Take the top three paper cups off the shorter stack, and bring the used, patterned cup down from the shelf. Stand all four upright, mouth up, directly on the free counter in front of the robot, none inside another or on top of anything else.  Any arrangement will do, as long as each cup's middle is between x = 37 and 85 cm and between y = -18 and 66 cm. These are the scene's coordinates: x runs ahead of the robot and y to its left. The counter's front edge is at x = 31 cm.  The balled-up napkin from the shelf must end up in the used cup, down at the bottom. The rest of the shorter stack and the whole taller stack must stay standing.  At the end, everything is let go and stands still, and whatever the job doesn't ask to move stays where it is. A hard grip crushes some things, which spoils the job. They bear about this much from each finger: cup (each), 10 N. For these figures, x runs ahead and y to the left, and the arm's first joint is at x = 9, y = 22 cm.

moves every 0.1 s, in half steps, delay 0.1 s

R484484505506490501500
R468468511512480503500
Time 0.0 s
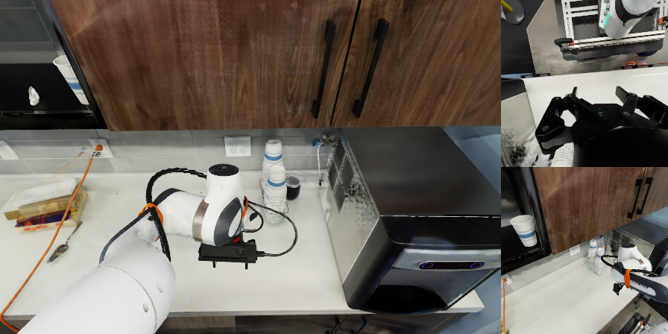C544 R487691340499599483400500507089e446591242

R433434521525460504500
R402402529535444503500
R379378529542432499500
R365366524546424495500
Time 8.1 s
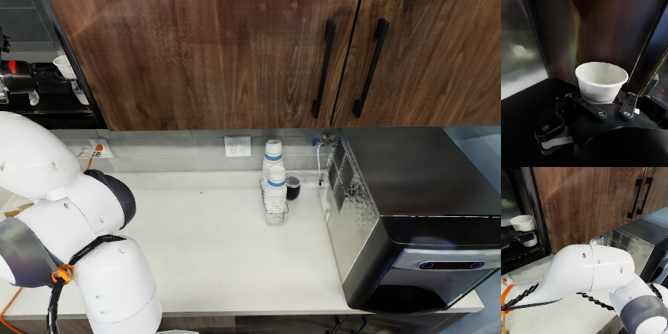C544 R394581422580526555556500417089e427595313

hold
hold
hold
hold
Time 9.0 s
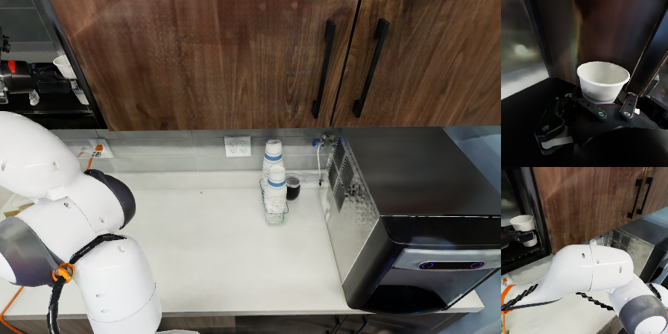C544 R393581423580526555557499418089e427595313

R502500499498500501485
R502500499500500500488
hold
hold
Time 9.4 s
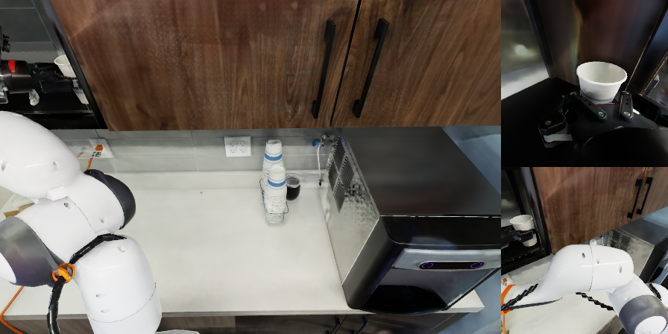C544 R393581423580526555557499418074e427595313

hold
R496486495
R491472492
R469466476500496500500
R448468461498494501500
R431478439498486501500
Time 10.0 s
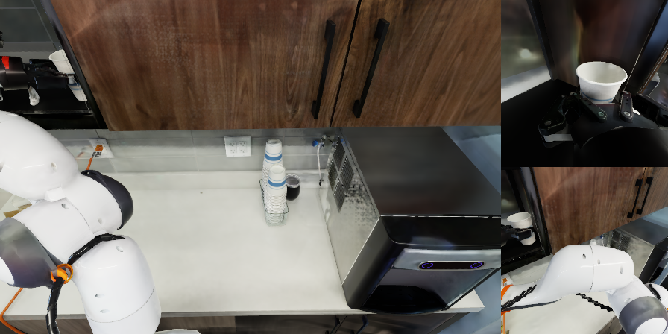C544 R390576420578525557559500419074e426595312

R425486424498480501500
R439492396498466501500
R459492376499458498500
R485492391504468495500
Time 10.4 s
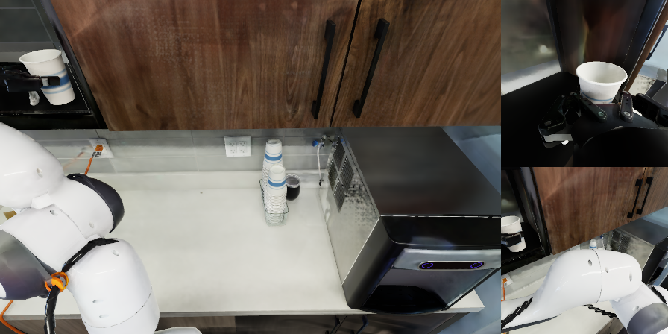C544 R376575410565532569573500431074e426592302

R504494379510470490500
R506510378510468487500
R513520398509472488500
R531516412509482488500
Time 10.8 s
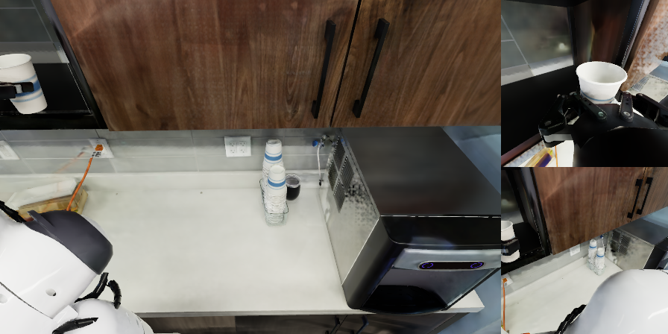C544 R370572394549531582585501448074e432586276

R537518442508492491500
R530526473504498495500
R521530494
R512532503
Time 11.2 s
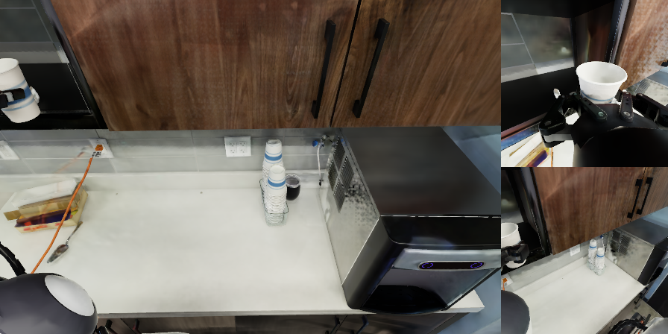C544 R374571386547525584587501451074e434586260

R508528507
R505526504
R504520499
R505510496
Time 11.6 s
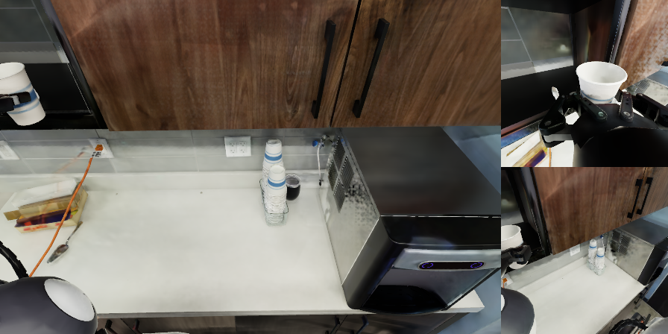C544 R374574387547527584587499451074e435587259

R504502495
R503498498
hold
hold
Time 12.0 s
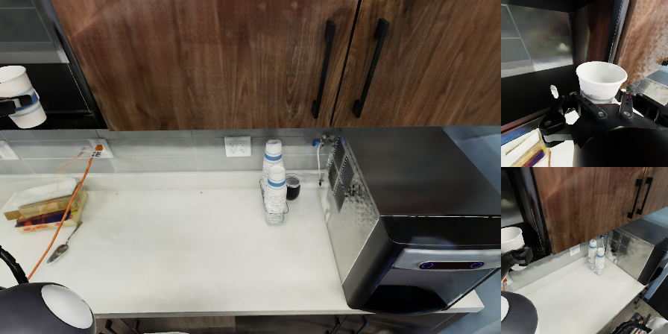C544 R375574386547526584587499451074e435587258

hold
hold
hold
R496502501
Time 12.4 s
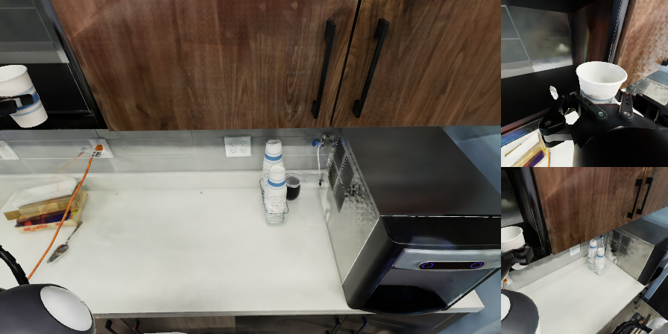C544 R375574387548526584587500451074e435587257

R496502501
R496502501
R496502501
R494522499500498500500
R495544496500496500500
R495592494500492500500
R495630486502488499500
R499660478502484499500
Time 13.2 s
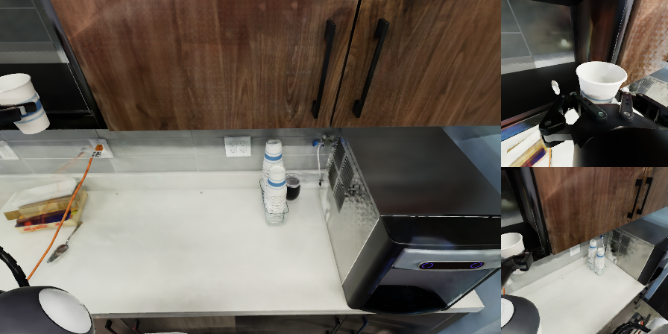C544 R372585388544527586589500454074e435588255

R505674474502484499500
R511678472503484498500
R512678473503482498500
R510676480506482498500
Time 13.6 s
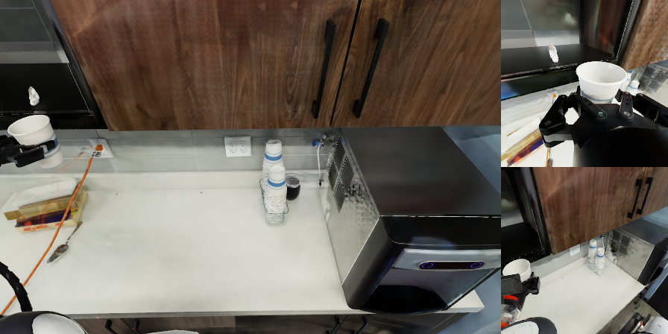C544 R370613386537529588592500462074e437589249

R506674485506480498500
R502672493506480498500
R496674498505480496500
R493674508505480496500
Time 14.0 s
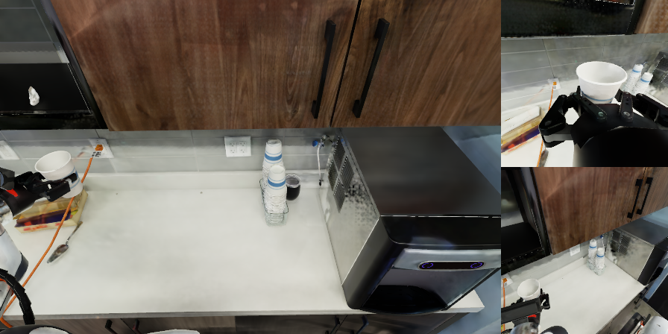C544 R371638385529528591595501469074e437590248

R487676520503480498500
R483678530502480499500
R479680538500480500500
R474682545498480501500
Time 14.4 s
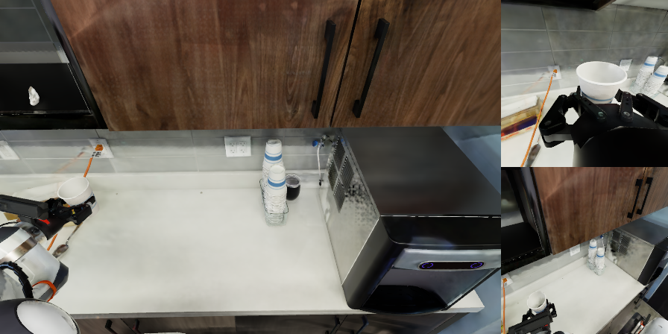C544 R372664387522525594598499478074e433588256

R470682550497482502500
R465684554495482504500
R459692556495482506500
R457700555493482508500
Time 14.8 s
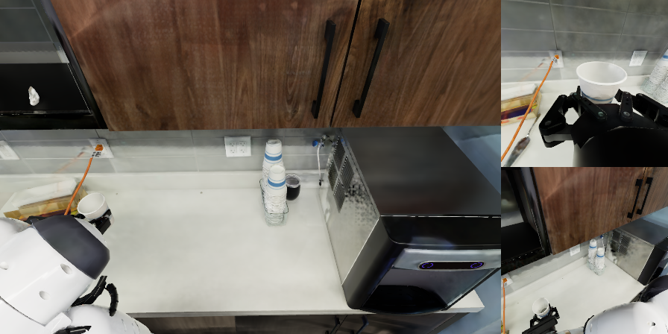C544 R372691394512522597599497489074e432588290

R457708553492484509500
R459696541494488505500
R460678533497490502500
R460648520501494502500
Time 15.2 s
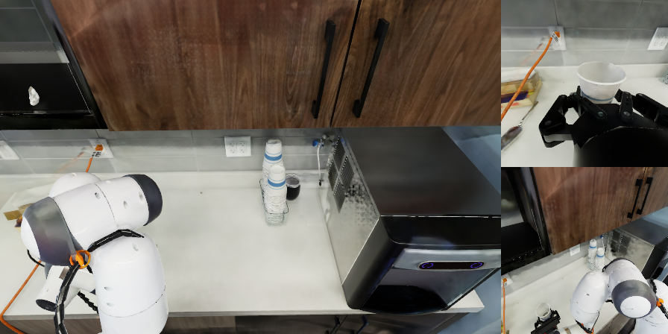C544 R371720400505528596600499495074e435601324

R461622512503496500500
R463590508506496501500
R466564508507496500500
R470544507510496500500
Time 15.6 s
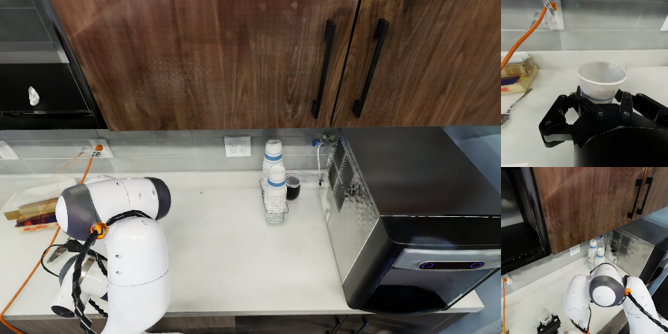C544 R370737401505530595600500495074e432614338

R473534508510496500500
R475526506510494500500
R476520505509494498500
R478516504509494498500
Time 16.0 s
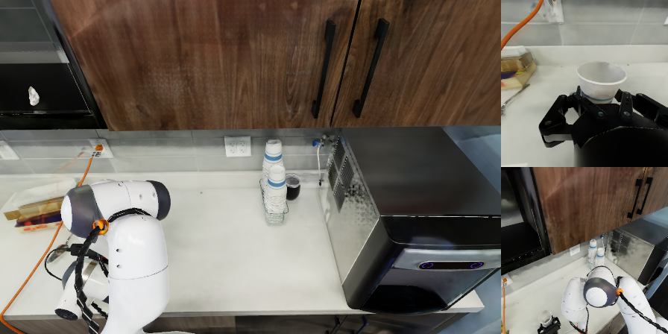C544 R369742401505530595600500495074e430620342

R478514504510496500500
R478508504510496500500
R477504502510494500500
R477500502509494498500
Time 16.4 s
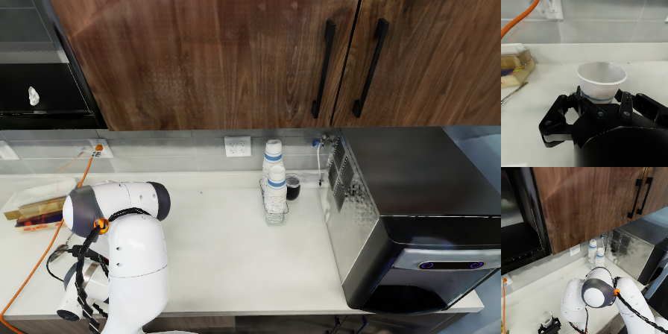C544 R369744401505530595600500495074e429621343

R478496504509494498500
R478496504509494498500
R480496503509494498500
R481498502507496500500
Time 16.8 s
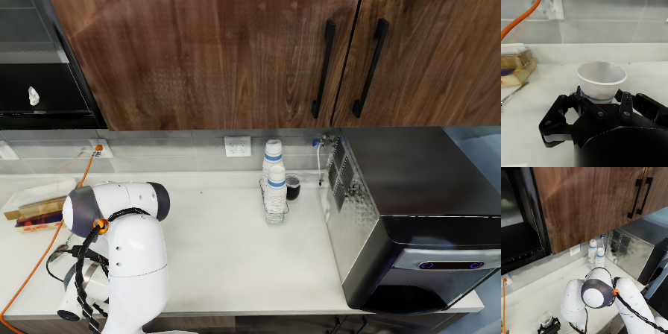C544 R368744402504529596600499496074e428622343

R487500500
R493500500
hold
hold
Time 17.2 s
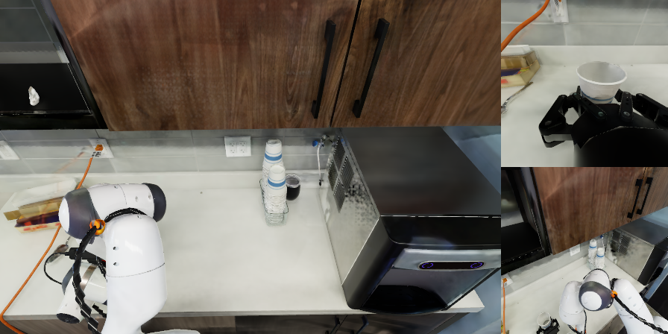C544 R366744402503526596600499497074e426623343

R504498502
hold
hold
R503498498500500500516
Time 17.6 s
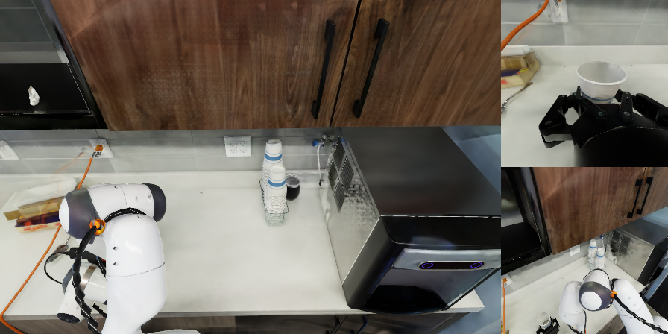C544 R366744402503526596600500497074e426623343

R502498496500500500516
R502488476500500500512
R501480454
R499450413
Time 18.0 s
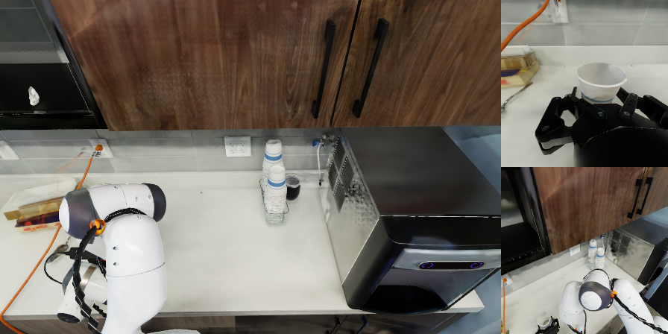C544 R366744401502526597600500497090e426622342

R500420377
R500368384499500498500
R503326408
R509292448500498497500
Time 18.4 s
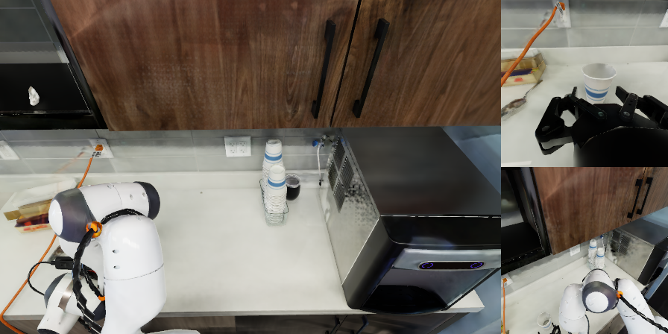C544 R362733386503528596600502496090e427613333

R516282475496496495500
R522284493496496491500
R530336497502496489500
R531332502508496487500
